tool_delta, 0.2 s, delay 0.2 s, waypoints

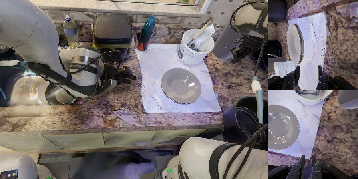R 501 559 465, 10 99 3, 94 -10 31, 19. L 67 740 446, 83 55 12, -55 84 -5, 41. Camera 844, 10 88 47, 99 -11 0

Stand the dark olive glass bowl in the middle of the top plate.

R500499499499500500499 L510537439498503498499
